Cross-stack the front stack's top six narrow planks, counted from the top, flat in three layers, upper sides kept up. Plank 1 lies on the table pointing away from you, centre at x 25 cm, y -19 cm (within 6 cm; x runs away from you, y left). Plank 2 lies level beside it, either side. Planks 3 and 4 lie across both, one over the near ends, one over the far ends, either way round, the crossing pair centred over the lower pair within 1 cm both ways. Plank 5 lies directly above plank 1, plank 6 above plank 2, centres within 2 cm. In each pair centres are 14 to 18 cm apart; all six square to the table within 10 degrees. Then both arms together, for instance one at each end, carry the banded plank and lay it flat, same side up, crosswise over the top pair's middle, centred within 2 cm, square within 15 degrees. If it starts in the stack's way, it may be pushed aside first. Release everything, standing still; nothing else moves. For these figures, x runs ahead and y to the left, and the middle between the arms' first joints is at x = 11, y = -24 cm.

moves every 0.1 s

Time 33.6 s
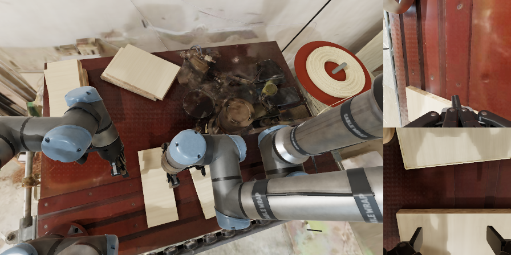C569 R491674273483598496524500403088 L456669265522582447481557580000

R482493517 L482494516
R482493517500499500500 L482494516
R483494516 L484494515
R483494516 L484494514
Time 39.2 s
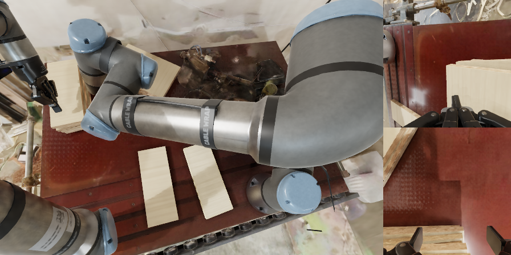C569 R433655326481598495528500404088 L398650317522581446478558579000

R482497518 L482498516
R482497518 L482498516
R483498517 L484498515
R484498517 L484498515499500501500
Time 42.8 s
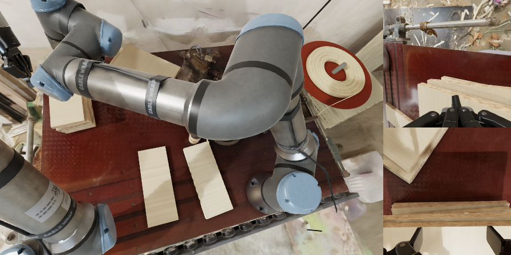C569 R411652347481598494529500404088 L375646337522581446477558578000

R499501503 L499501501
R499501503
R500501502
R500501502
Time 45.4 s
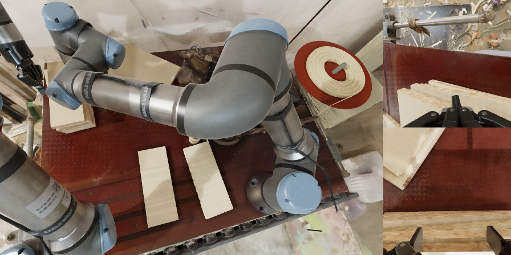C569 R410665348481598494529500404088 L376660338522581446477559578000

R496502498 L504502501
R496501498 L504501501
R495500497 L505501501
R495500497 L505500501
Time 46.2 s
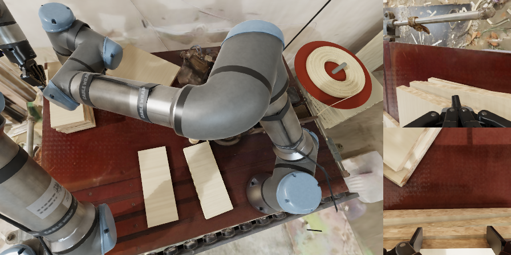C569 R408666347482598494529500404088 L377660338522581445476559578000

R493493495 L506496501
R493490495 L506493501
R493484495 L506487501
R493479495 L506481501
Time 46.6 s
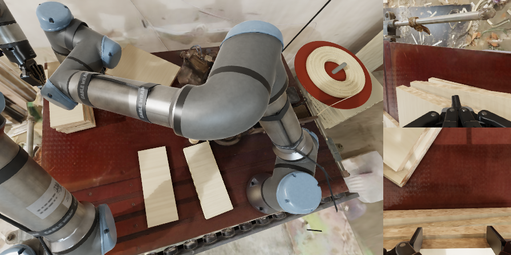C569 R408665347483598494528499404088 L377660338521581445476559577000

R493478495 L506480501
R493480495 L506484501
R493484495 L506489501
R493488495 L506493501
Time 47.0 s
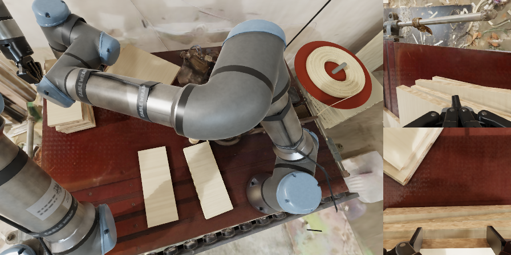C569 R408662347483598494528499404088 L377656338521581445476559577000

R493491495 L506495501
R493492495 L506496501
R493492495 L506497501
R493492495 L506497501
R493493495 L506497501
R493493495 L506497501
R493493495 L506497501
R493493495 L506498501
R493493495 L506498501
R493493495 L506498501
R493493495 L506498501
R496493490 L509497496
R499493485 L511497491
R502493480 L514497486
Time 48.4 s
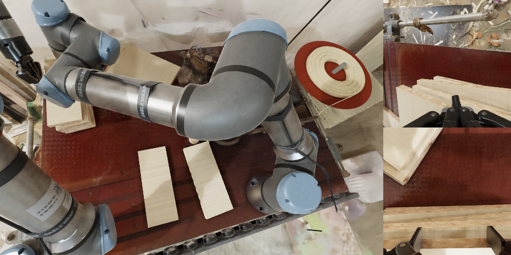C569 R409661346483598494528499404088 L378655337521581445476559577000

R504493477 L516498482
R506493475 L517498481
R506493475 L518498481
R507493475 L518498481
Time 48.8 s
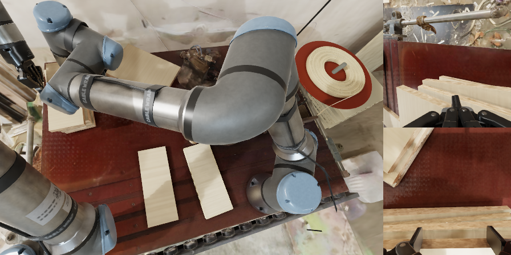C569 R411661342483598494528499404088 L380655333521581445476559577000

R507493475 L518498481
R507493475 L518498480
R507493474 L518497480
R507493474 L518497480501501499500
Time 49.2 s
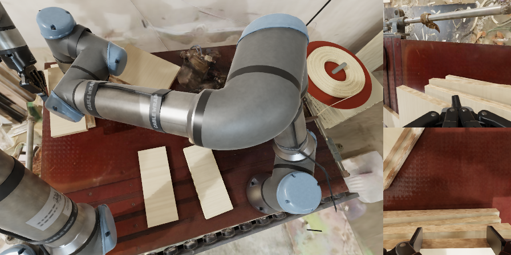C569 R414661337483598494528499404088 L383655328521581445476559577000

R506493475 L517498481
R506493475500500501500 L517498481
R506493475 L517498480
R506493474 L517498480
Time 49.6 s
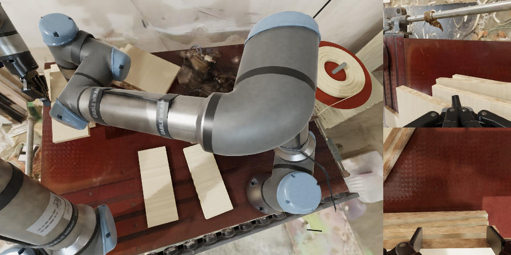C569 R417660332483598494528499404088 L386655324521581445477559578000

R507493474 L517498480
R507494474 L518498479
R507494475 L517498481
R507494475 L517498481
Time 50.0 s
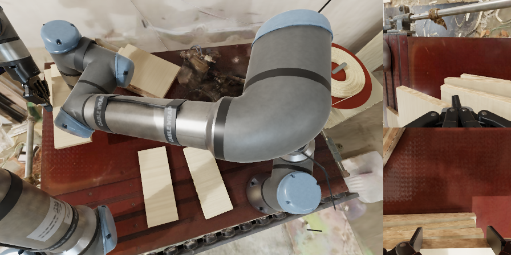C569 R420660327484598494528499404088 L389655318521581445477559578000

R507494475 L517498481
R507494475 L517498480
R507494475 L518498480
R507494474500500502500 L518499480
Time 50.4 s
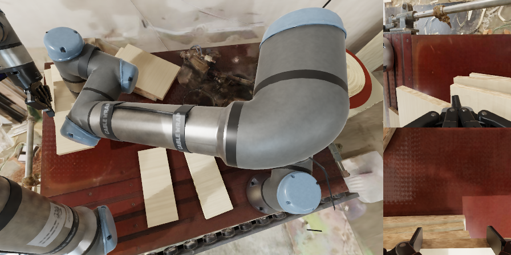C569 R423660322484598495528499404088 L392654313521581445477559578000

R507494475 L517499481
R507494475 L517499481
R507494475 L517499480500501499500
R507494475 L517499480
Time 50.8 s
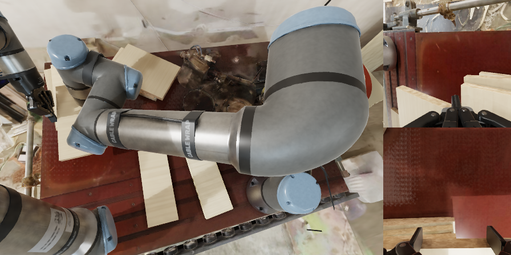C569 R426660317484599495527499404088 L395654308520581445478559578000

R507494475 L517499480
R507494475 L517499479
R506495476 L516499480
R507495476500500502500 L516499480
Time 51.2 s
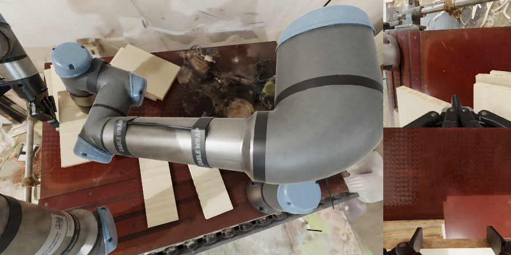C569 R429659312484598495527499404088 L398654303520581445478559578000

R507495475 L517499480
R507495475 L517499480
R507495475 L517499480
R508495475 L517499479
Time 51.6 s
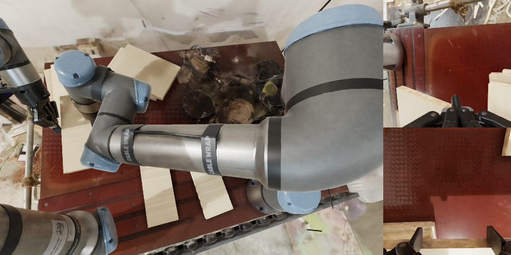C569 R432659307484598495527499404088 L401654298520581445478559578000

R507495476 L517500480
R507495476 L517500480
R507496476 L517500480
R507496476500501502500 L517500480
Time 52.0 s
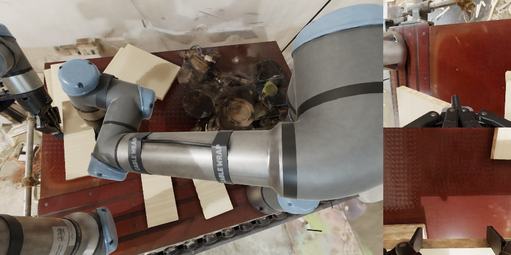C569 R434659302484599495527499404088 L403654294520581444478559578000

R508496475 L517500480
R508496475 L517501480
R507496476 L517501481
R507496477 L517501481
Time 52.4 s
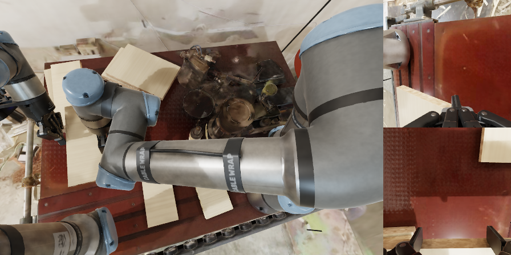C569 R438660297484599495526499403088 L407655288520581444478559578000

R507497477 L517502480501501499500
R507497476 L517502480
R508497476 L517502479
R508498475 L517503479
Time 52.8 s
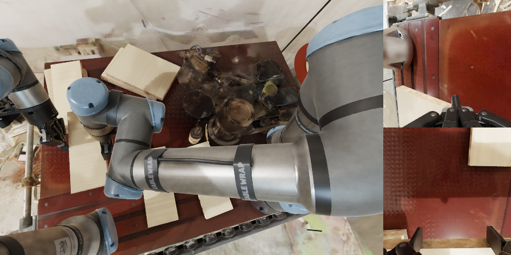C569 R441660292484599495526499403088 L410655284519581445479559578000

R507498477 L516503480
R507499477 L516504481
R507500477 L516505481
R507502477 L516506481
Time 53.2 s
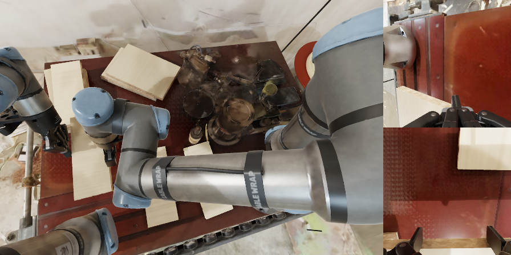C569 R443661288484599495526499403088 L412656279519581445479558578000

R507502477 L516507481
R507503477 L516508481
R507503478 L516508482
R506504478 L515509482
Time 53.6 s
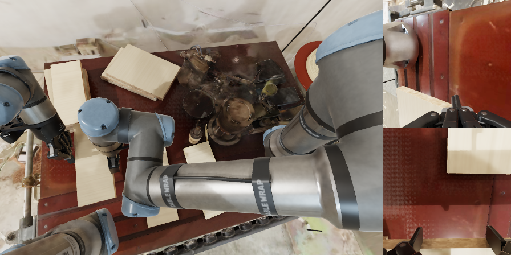C569 R446663283484599495526500403088 L415658275519581445479559578000

R506505478 L515510482
R506506478500501502500 L515510482
R506506478 L515511482
R506507478 L515512482
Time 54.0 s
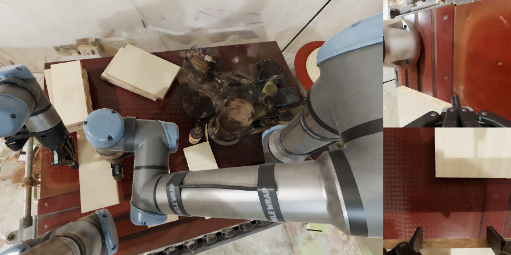C569 R449665278484599495525500403088 L418661270519581445479558578000

R506506479 L515511483
R506507480 L515512483
R505507480 L515512483500500499500
R505508480 L515513483
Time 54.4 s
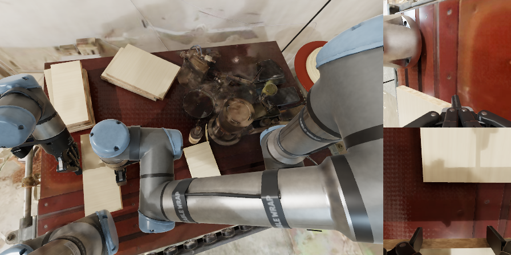C569 R451668273484599496525500403088 L420664265519581445480558579000

R505508479 L515513483
R505508479 L515513483
R505508480 L514512484
R505508480 L514513484
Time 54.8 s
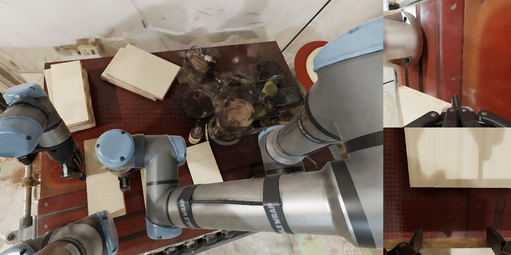C569 R454672269484599496525500403088 L423667261519581444480559578000

R505508480 L514513484
R505508480 L515513483
R506509479 L515514483
R506509479 L515514483
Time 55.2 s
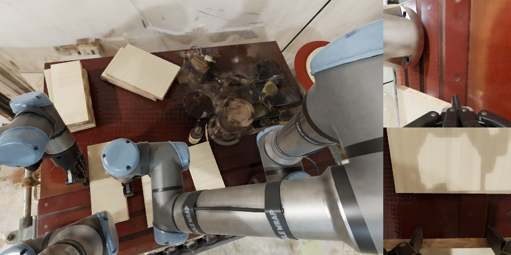C569 R456675265484599496525500403088 L425670257519581444480559578000

R505508480 L514513484501500499500
R505509480 L514513484
R505509480 L514513484
R505510480 L514513484
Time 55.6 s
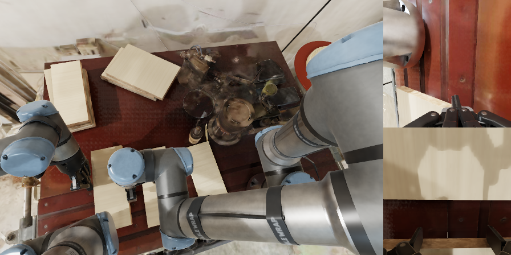C569 R459677261483599496525500403088 L428673253518581444480559579000

R505510480 L514514484
R505510480 L514514484
R504512482 L513515486
R503513484500501502500 L512517488
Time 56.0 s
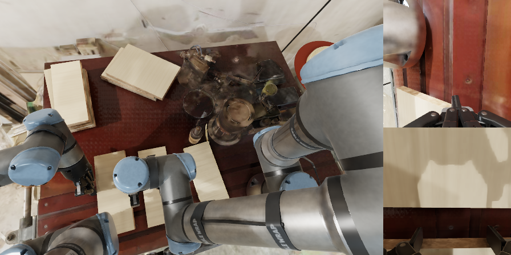C569 R461681257483599496525500403088 L430677249518581444480558579000

R500510488 L509513492
R498508491 L508512496
R497507494 L506511498
R496505496 L505509499
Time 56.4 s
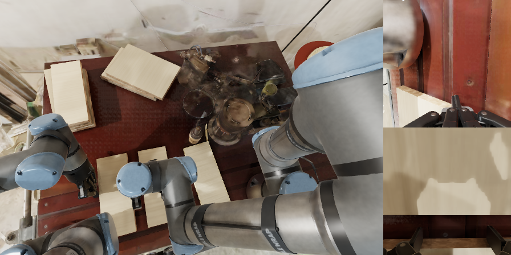C569 R462684255483599496524500403088 L431680248518581445480558579000

R496504497 L504507500
R497502497 L504505500
R498501498 L503503500
R499501498 L501501500
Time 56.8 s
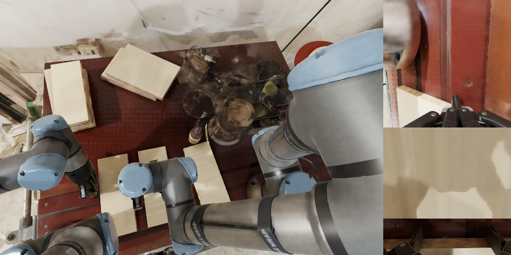C569 R462685255483598496524500403088 L431681248518581445480558579000

R501501499 L500500500
R502500500 L498500500
R504499500 L497499499
R504495500 L496495499
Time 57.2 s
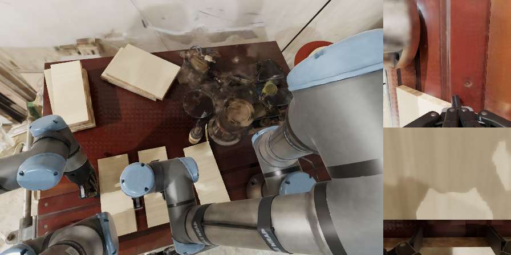C569 R463686255482598496524500403088 L431681248519581445480558579000

R505491500 L496491499
R504485500 L496486499
R503481500 L497481500
R502478500 L497478500
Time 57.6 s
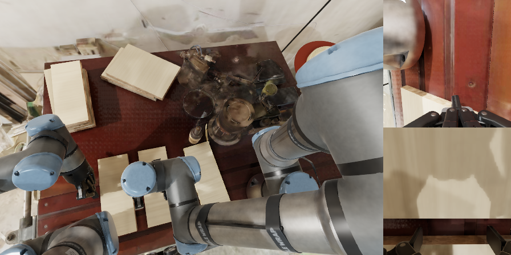C569 R464683255482598496524500403088 L430678247519581445481559579000

R502477499 L498477500
R500481499 L498482500
R500487499 L499487501
R500492499 L499493501
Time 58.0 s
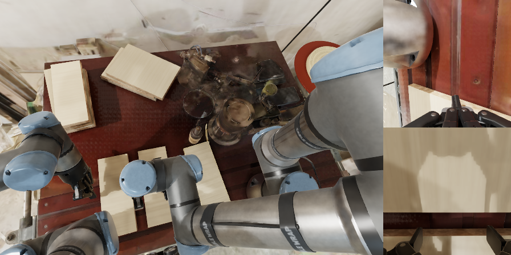C569 R464679256482598496524500403088 L430674247519581445481559579000

R500495499 L499496501
R500497499 L499498501
R499497499
R499498499
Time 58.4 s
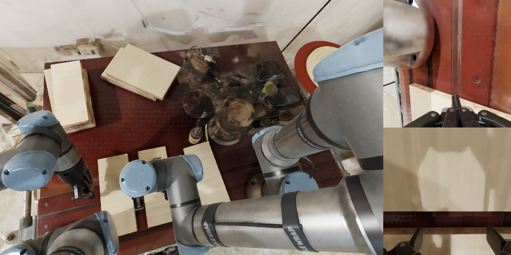C569 R464678255482598496524500403088 L430673247519581445480558579000

hold
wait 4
R498499505 L497498505
R495497511 L495497509
R492496516 L492495514
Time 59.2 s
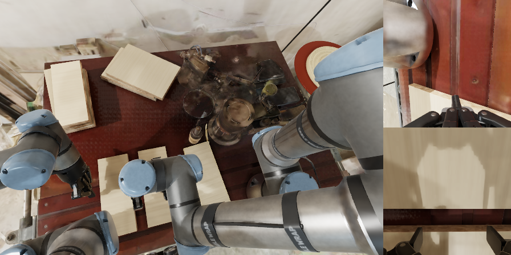C569 R463677256481598496524500403088 L429673248519581445480558579000

R491495519 L490494517
R490496521 L489494519
R489495521 L489494519
R489495522500499500500 L489494520500499499500
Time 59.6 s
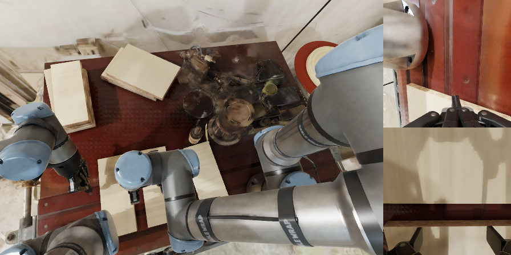C569 R461676260481598496524501403088 L427672252519581445480558579000

R491496518 L490495516
R491496519 L490495516
R491496519 L490494517
R491496520 L490494518
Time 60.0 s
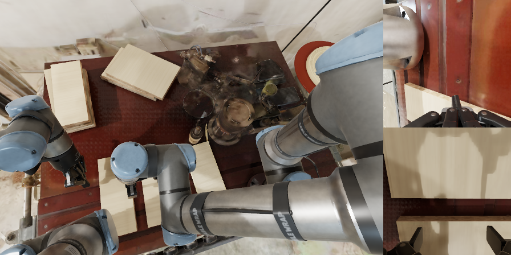C569 R458674264481598496524501403088 L424670256520581445480558579000

R490496521 L489494519
R490496521 L489494520500499499500
R489495522 L489494520
R489495522500499499500 L488494520
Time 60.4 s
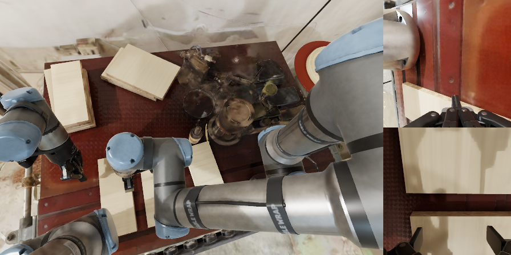C569 R455673270481598496525501403088 L421669261521581446480558579000

R491496519 L491495517
R491496519 L491495517
R491496519 L490495517500499499500
R490496520 L490494518
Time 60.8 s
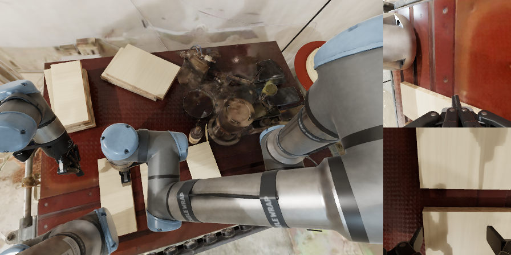C569 R453671274481598496525501403088 L419667266521581446480558579000

R490496521 L489494519
R489496521 L489494520
R489496522 L489494520500499499500
R489496522 L489494520
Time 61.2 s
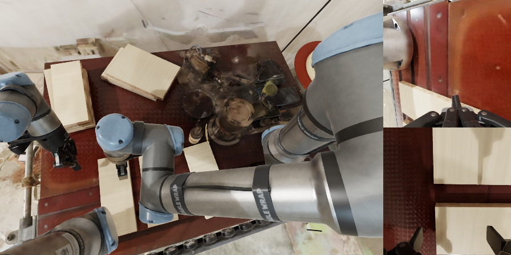C569 R451670278482598496525501403088 L416666270522581446480558579000

R491497518 L491495517
R491497518499499500500 L490495517
R491497519 L490495517500499499500
R491496520 L490495518
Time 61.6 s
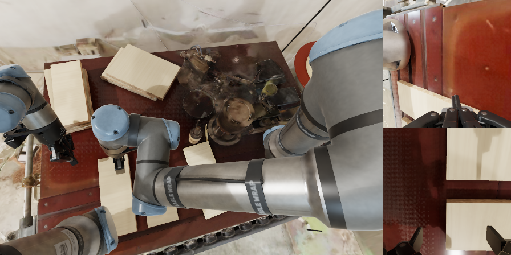C569 R448669283481598495526500403088 L414665274523581446480558579000

R490496521 L489495519
R490496522 L489495520500498499500
R489496522 L489495520
R489496522 L489495521
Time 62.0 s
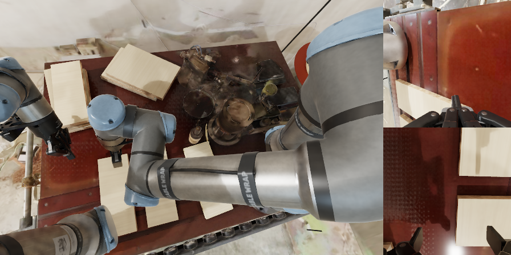C569 R445668288481598495526500403088 L411663279524581447479558579000

R491497519 L491496517
R491497519 L490496517
R491497519 L490495517
R491497520500499500500 L490495518500499499500
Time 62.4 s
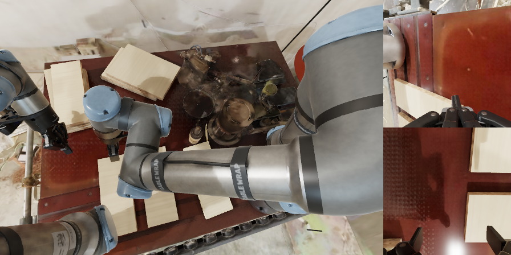C569 R442666293481598495526500403088 L408662284524581447479558579000

R490497521 L489495519
R490497522 L489495520
R489497522 L489495520
R489496522 L489495521500499499500
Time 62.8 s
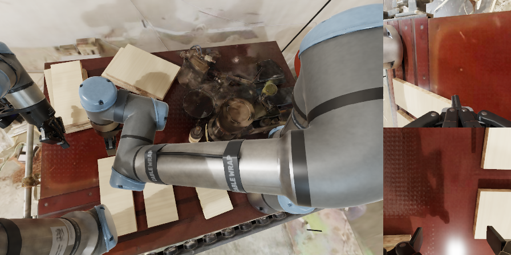C569 R440665298481598495527500404088 L405661288525581447478558579000

R491497518 L491496517
R491497519 L490496517
R491498519 L490496517
R491498520500499499500 L489496519500499499500
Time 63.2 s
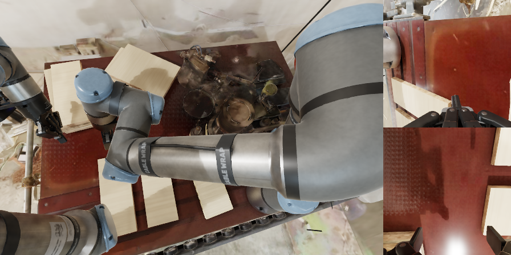C569 R437664302481598495527500404088 L403659293526581447478558578000

R490497521 L489496520
R490497522 L489496520
R489497522 L489496520500498499500
R489497522 L489496520
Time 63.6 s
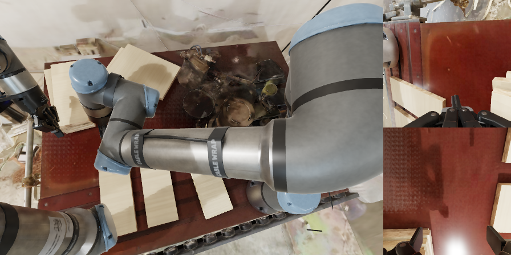C569 R435663307482598495528500404088 L400658297527581448478558578000

R491498519 L491496517
R491498519 L491497517
R491498519 L490497518
R490498520 L489497519501499499500
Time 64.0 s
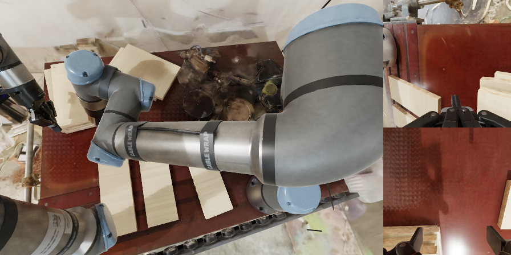C569 R432662311482598495528500404088 L398657302528581448477558578000

R490498521 L489497520
R489498522500499500500 L489496520
R489498523 L489496520
R489498523 L489496521
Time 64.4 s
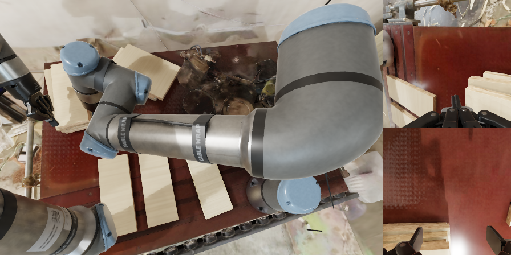C569 R429661316482598495528500404088 L395656306528581449477557579000

R491499519 L490497517500499499500
R491499519 L490497517
R491499519 L490498518
R491499520 L490498519
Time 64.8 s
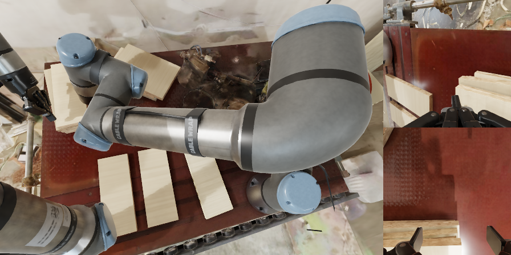C569 R427660321481598495529500404088 L392655311529581449477557579000

R490499521 L489498520500499499500
R490499522 L489497520
R489499523500499499500 L489497521
R489499523 L488497521500498499500
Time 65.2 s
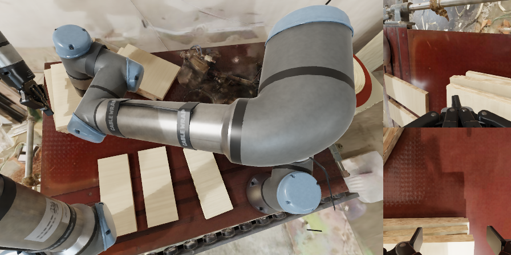C569 R424659326482598495529500404088 L389655316530581450477557579000

R491500519 L490498517
R491500519 L490498517
R491500519 L490498517
R491499520 L490498519
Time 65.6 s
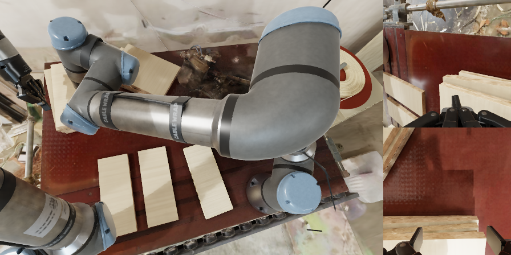C569 R422659330482598495529500404088 L387654319531581450476557578000

R490499522 L489498520
R490499522 L489498521500499499500
R489499522500499500500 L489498521
R490499522 L489498520
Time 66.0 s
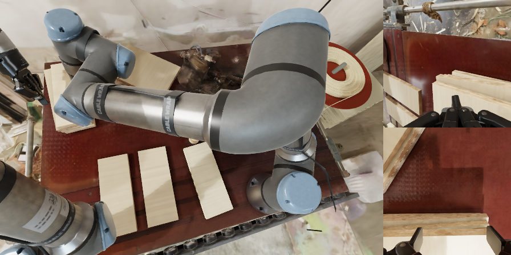C569 R419658334482598495529500404088 L384653324531581450476557578000

R491500519 L491498517
R492500518 L491498516
R493500517 L492498515500499499500
R493500516 L492499514
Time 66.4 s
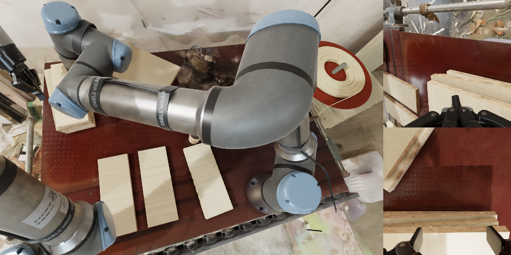C569 R416657339482598495530501405088 L382652329532581450476557578000

R494501515 L493499513
R494501513 L494499512
R495501512 L494499511
R495501511 L495499510
